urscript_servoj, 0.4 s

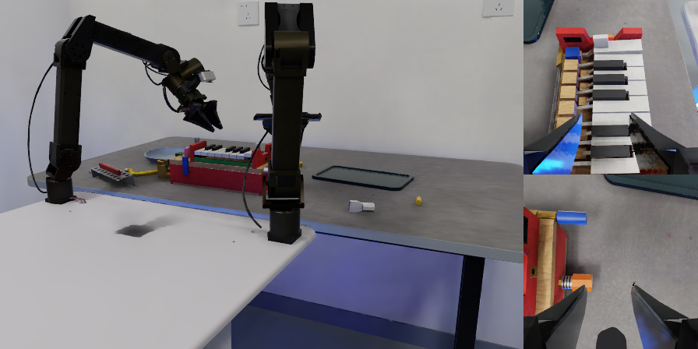R joints 27 76 62 -53 13 22, 289 -207 139, 40 -3 -92, 0 -100 4, 37. L joints -27 99 80 -47 40 55, 303 27 164, -3 -71 -70, -100 2 2, 40. Camera -817 -631 371, 88 40 -26, 41 -91 -1
servoj([0.4699, 1.3231, 1.0887, -0.9313, 0.2202, 0.3916]) # right
rq_move(143) # right
servoj([-0.4640, 1.7211, 1.4015, -0.8168, 0.6910, 0.9580]) # left
rq_move(136) # left

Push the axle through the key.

servoj([0.2240, 1.2773, 1.0231, -0.9020, 0.0581, 0.1313]) # right
rq_move(140) # right
servoj([-0.5019, 1.7499, 1.4337, -0.7924, 0.6604, 0.9118]) # left
rq_move(135) # left
